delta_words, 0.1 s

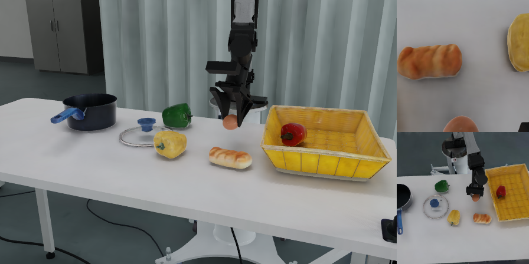R 98 369 1104, -26 82 -51, -85 6 53, 41. Camera 441, 0 34 94, 100 0 0

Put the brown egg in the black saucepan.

R right 1 down 7 away 2 tipaway 1 close 6
